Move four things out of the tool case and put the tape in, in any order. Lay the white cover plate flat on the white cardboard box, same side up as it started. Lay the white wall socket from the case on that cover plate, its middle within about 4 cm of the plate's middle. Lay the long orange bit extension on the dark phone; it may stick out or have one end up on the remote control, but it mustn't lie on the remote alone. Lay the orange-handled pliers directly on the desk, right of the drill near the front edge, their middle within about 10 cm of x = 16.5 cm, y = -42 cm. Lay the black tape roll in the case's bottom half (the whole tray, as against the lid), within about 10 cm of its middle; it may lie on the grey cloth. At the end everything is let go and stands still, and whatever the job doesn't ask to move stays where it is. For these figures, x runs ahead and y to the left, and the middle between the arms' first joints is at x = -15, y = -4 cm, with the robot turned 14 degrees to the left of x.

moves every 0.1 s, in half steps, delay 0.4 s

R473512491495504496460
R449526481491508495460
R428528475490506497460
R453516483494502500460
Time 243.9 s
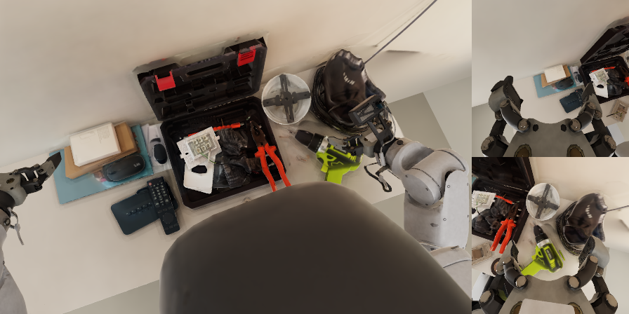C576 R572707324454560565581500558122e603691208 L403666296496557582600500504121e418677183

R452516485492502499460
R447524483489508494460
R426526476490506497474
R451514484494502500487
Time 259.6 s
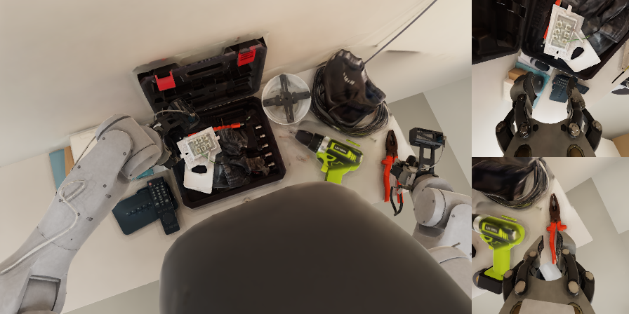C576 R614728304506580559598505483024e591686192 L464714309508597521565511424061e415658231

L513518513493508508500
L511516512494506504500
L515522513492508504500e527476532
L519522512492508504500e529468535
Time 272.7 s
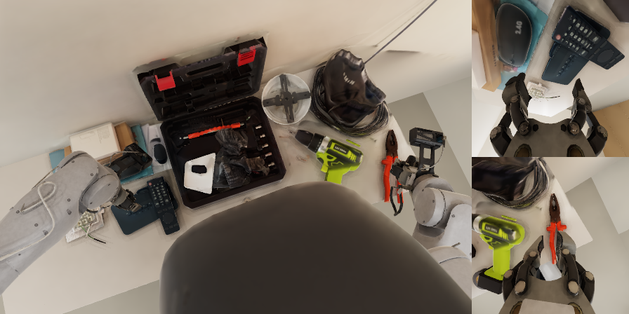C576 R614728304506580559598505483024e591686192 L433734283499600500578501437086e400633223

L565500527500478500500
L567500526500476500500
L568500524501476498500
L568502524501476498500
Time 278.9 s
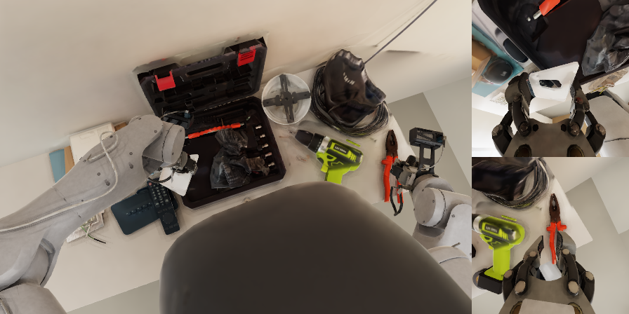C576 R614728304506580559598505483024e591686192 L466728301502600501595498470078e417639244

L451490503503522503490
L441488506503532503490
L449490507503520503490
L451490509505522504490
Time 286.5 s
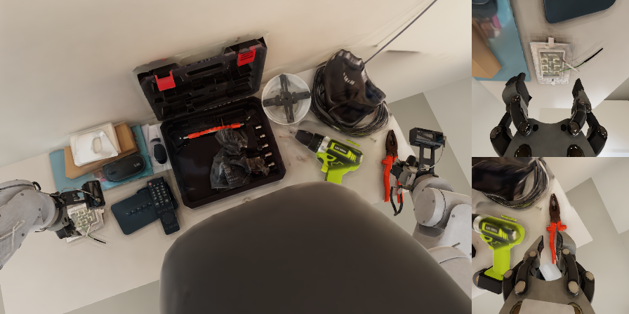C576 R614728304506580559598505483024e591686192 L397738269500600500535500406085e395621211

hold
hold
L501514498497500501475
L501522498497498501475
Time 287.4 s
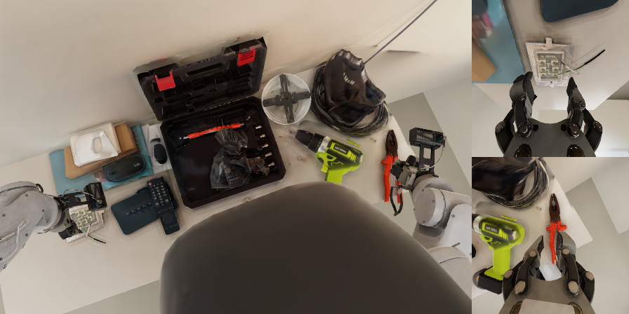C576 R614728304506580559598505483024e591686192 L397741268500600499536499407062e395623212

L498512499
L498512499
L497512501499498502500e505500516
L499508502e506498514
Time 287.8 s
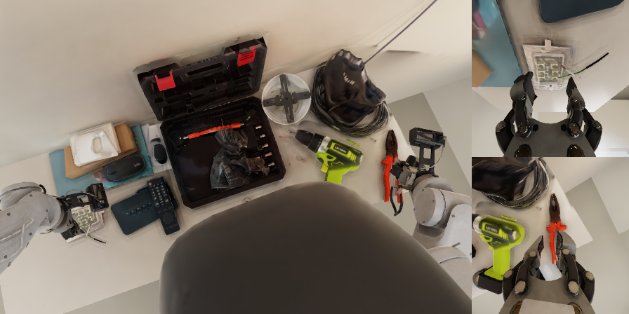C576 R614728304506580559598505483024e591686192 L397744268500600499536499407061e396624214

hold
hold
hold
hold
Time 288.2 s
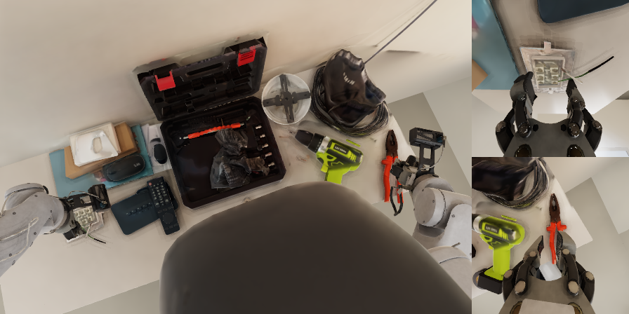C576 R614728304506580559598505483024e591686192 L397746267499600498536499407061e396625216

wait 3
L500500500500500500469
L500500500500500500469
L500500500500500500481
L500500500500500500483
L500500500500500500483
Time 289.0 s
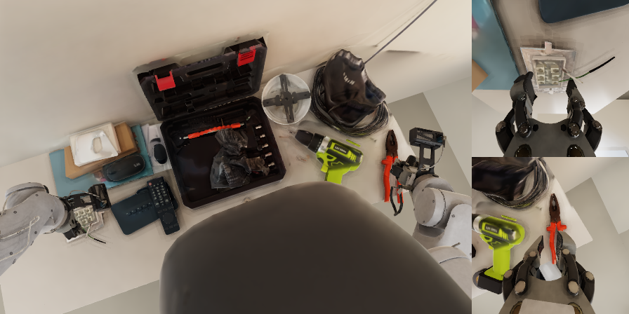C576 R614728304506580559598505483024e591686192 L397746268498600498537499407056e396624216

L500500500500500500483
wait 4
L496456511
L492414525
L493396548
L497398556
L507426563506504502490
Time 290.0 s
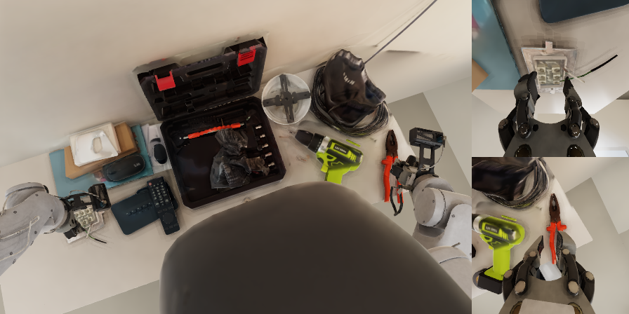C576 R614728304506580559598505483024e591686192 L397745267498600497537498407048e396623216

L513452569508506502490
L514466566508506502490
L513476569508506502490
L519484571508506501490
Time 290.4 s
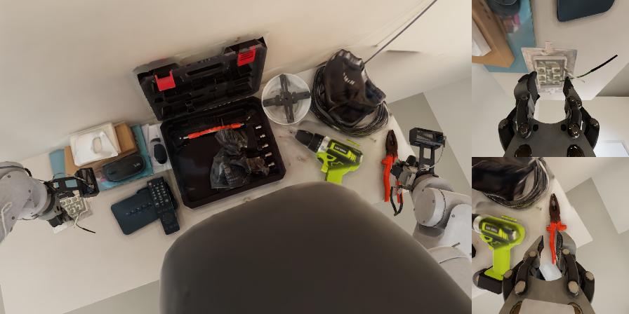C576 R614728304506580559598505483024e591686192 L396727276498600498537499407048e396616215

L523490573508506501490
L512496542
L514498542504502501490
L516498556506504502490e526496544
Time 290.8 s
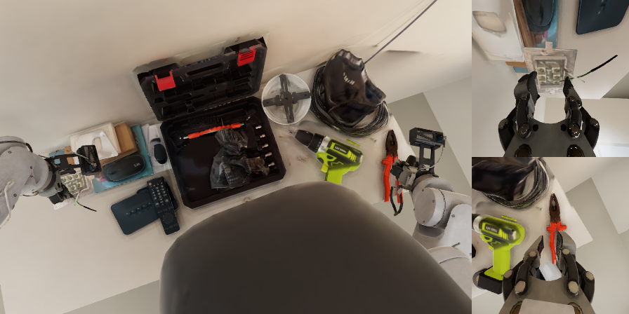C576 R614728304506580559598505483024e591686192 L399721290497600503533504406048e399614221

L524494569508506501490e532496550
L510496541506504502490
L506504533
L506512533502502501490
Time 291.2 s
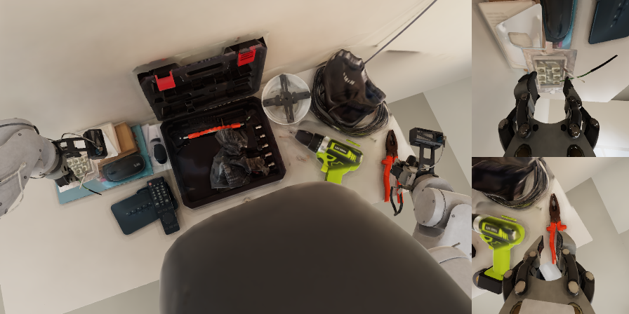C576 R614728304506580559598505483024e591686192 L402720300497600508530508405048e402615228

L512512535
L507512525502502501490
L505508516
L501510509e514494515
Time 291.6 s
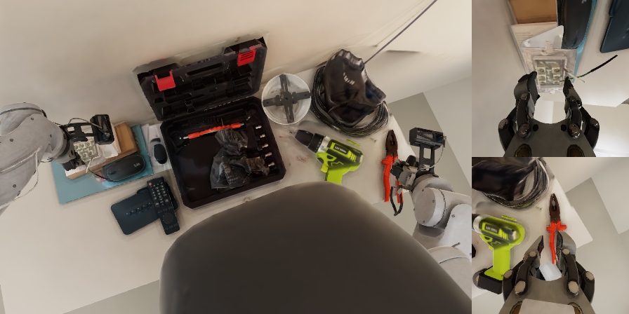C576 R614728304506580559598505483024e591686192 L405719310497599511528512405048e407615235

L500514506e515494518
L495512503
L497510503
L499514504
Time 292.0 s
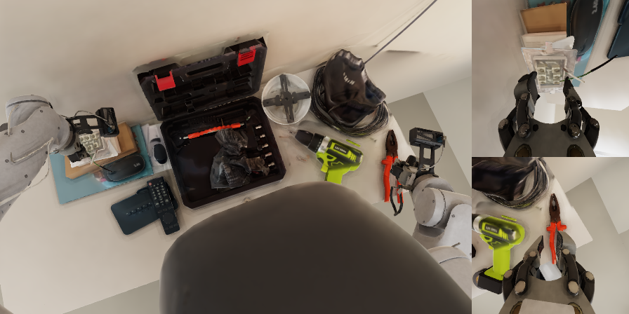C576 R614728304506580559598505483024e591686192 L407721315497599513527513405048e410617239

L499516504
L499512502
L500506500e508494507
Le506492506
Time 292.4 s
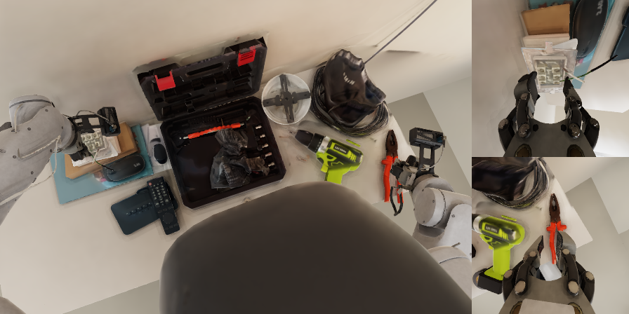C576 R614728304506580559598505483024e591686192 L406724316497599513527513405048e412617242

L496498501
hold
hold
hold
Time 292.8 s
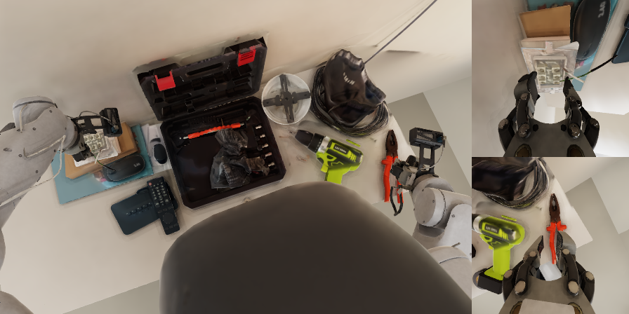C576 R614728304506580559598505483024e591686192 L407726316497599513527513405048e413618243

hold
L500500500501500503514
L500500500501500503511
L503500499500500500508
hold
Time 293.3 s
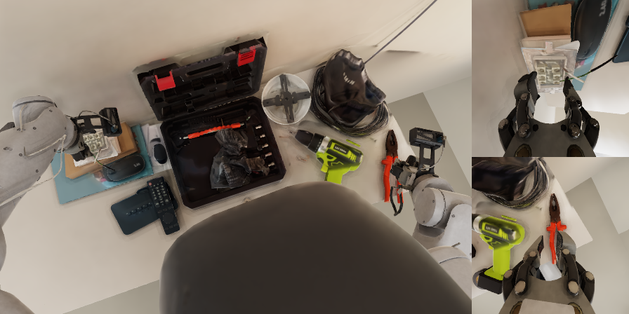C576 R614728304506580559598505483024e591686192 L406726316497599513527513405048e414618243

hold
hold
hold
hold
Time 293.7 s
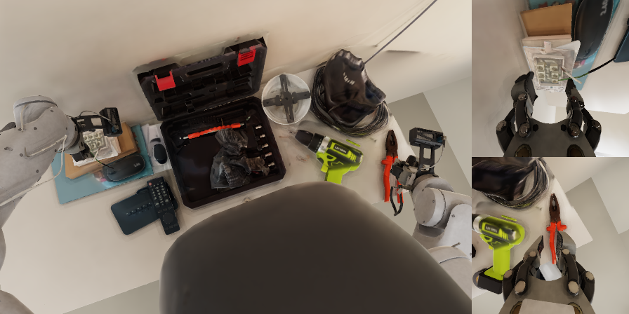C576 R614728304506580559598505483024e591686192 L406725316496599513527514405058e414617243

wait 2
L517478499
L533454496
L556466495501502496500
L568490492502504494500
L574506486501504496500
L572508498501502496500
L575510509
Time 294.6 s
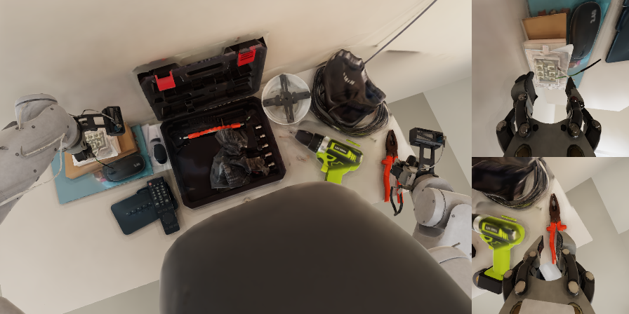C576 R614728304506580559598505483024e591686192 L411721315496599513527514405058e413614242

L563510514501504496500
L565514515
L567516520501502496500
L565514521
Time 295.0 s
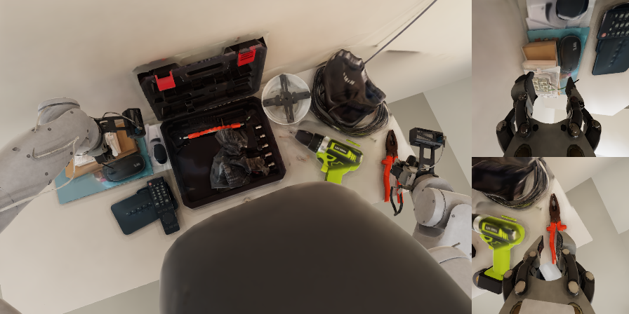C576 R614728304506580559598505483024e591686192 L424721315498599514527514405058e414612243

L561514513
L566514509501502496500e514524515
L562512503e510524509
L563514499
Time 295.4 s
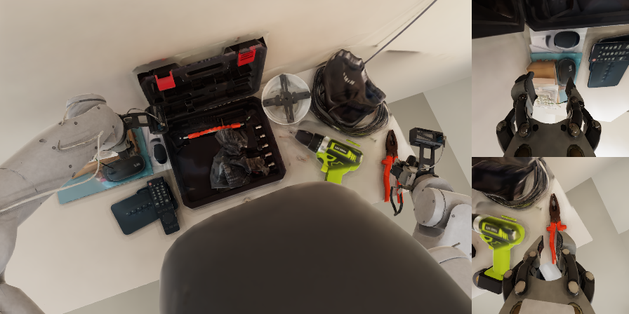C576 R614728304506580559598505483024e591686192 L437724318501599515526514404058e419614248

L572514498501502496500
L569514495
L562514503
L569516514501504496500
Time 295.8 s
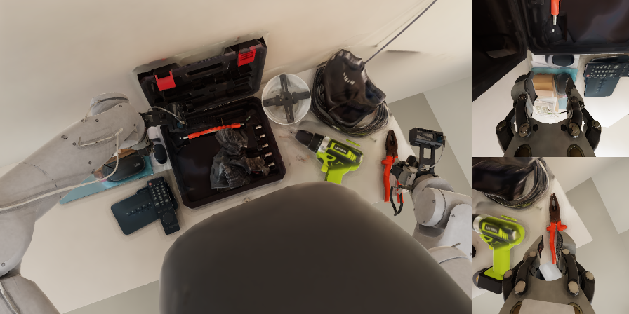C576 R614728304506580559598505483024e591686192 L448726320502599516526515404058e422617251

L570514518501504496500e530534518
L565514519501502496500e531536516
L569514522
L563514520501502496500
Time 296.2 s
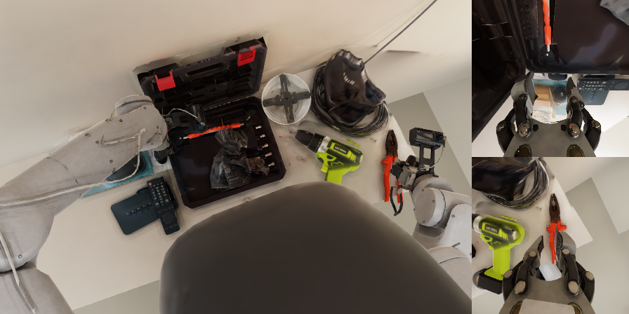C576 R614728304506580559598505483024e591686192 L461729320504599516525515404058e427620254

L551512519
L539510517
L534508513
L528506511501500498500
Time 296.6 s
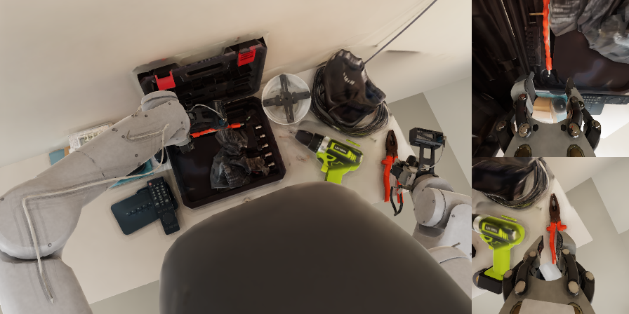C576 R614728304506580559598505483024e591686192 L474731324507598517524515404058e434625258

L522506509
L518504508
L517504506
L515504505501502498500e506514500
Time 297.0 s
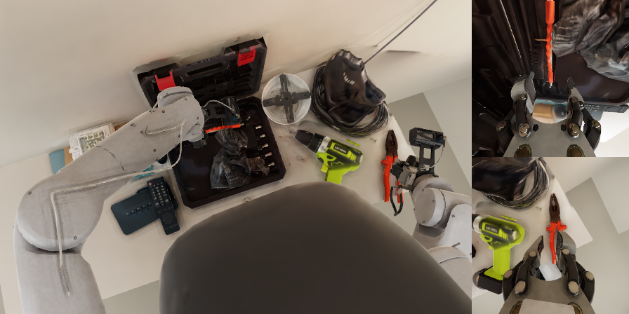C576 R614728304506580559598505483024e591686192 L481733327508598518524516404058e440629260

L515504505e504514499
L515504505
L511502506
L508502502
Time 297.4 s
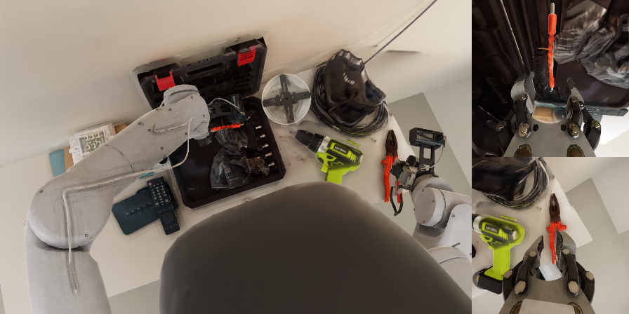C576 R614728304506580559598505483024e591686192 L484734329508598518524516404058e443630261

hold
hold
hold
hold
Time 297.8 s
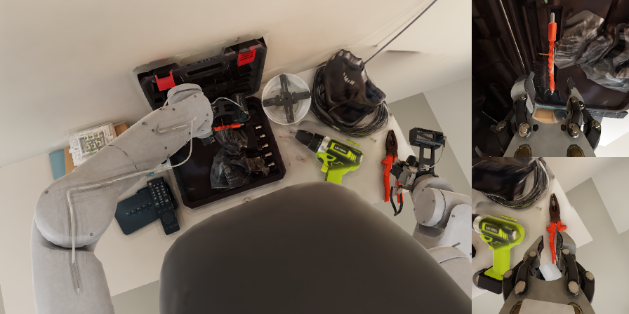C576 R614728304506580559598505483024e591686192 L486734330509598518523516404058e444632261

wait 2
L499512502501500498460
L501520503501498498460
L500524500498498499473
L502516501500500500492
L499512502
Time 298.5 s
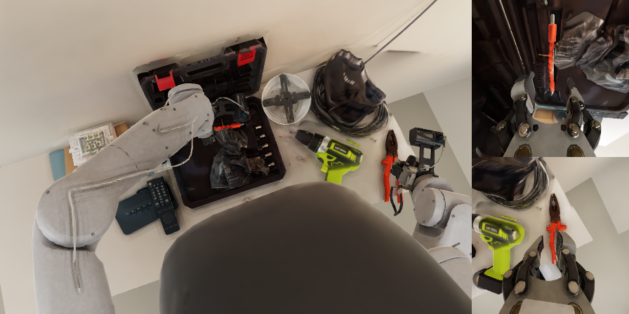C576 R614728304506580559598505483024e591686192 L486734330509598518523516404052e444633261

L499512502
L499514502
L500514500
L500514500500498500500
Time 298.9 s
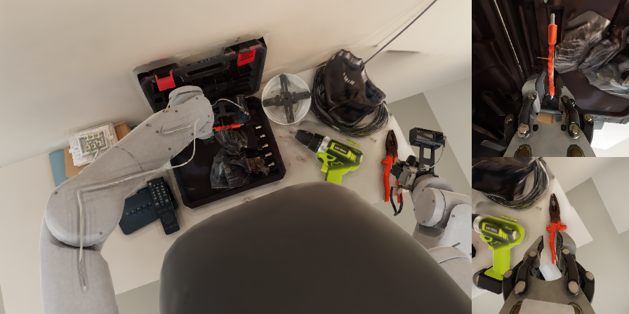C576 R614728304506580559598505483024e591686192 L487738330510598518524516404019e446635261

L500512500
L500508500
L500504500
hold
